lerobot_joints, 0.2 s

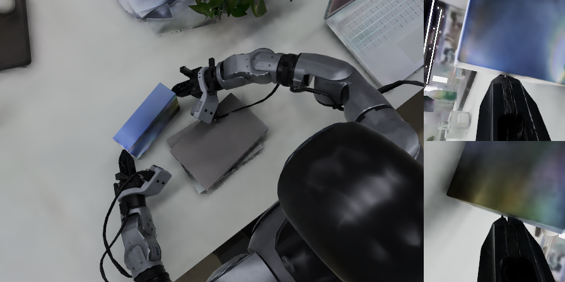R joints -65 -29 64 37 -29 -21 12, 383 17 62, 46 69 -56, 33 46 83, 0. L joints -2 47 -12 5 29 -15 6, 327 189 58, 92 -34 -20, -31 -29 -91, 0. Camera 90 121 771, 20 -14 -97, -59 -81 0
{"right_j1.pos": -64.5, "right_j2.pos": -29.5, "right_j3.pos": 63.6, "right_j4.pos": 36.7, "right_j5.pos": -28.9, "right_j6.pos": -21.3, "right_j7.pos": 12.3, "right_grip.pos": 0, "left_j1.pos": -2.1, "left_j2.pos": 46.8, "left_j3.pos": -11.6, "left_j4.pos": 5.2, "left_j5.pos": 29.5, "left_j6.pos": -14.6, "left_j7.pos": 6.3, "left_grip.pos": 0}

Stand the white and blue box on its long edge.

{"right_j1.pos": -66.0, "right_j2.pos": -27.7, "right_j3.pos": 64.6, "right_j4.pos": 43.6, "right_j5.pos": -29.2, "right_j6.pos": -28.2, "right_j7.pos": 9.7, "right_grip.pos": 0, "left_j1.pos": -2.5, "left_j2.pos": 48.0, "left_j3.pos": -11.8, "left_j4.pos": 9.0, "left_j5.pos": 28.4, "left_j6.pos": -20.5, "left_j7.pos": 6.9, "left_grip.pos": 0}
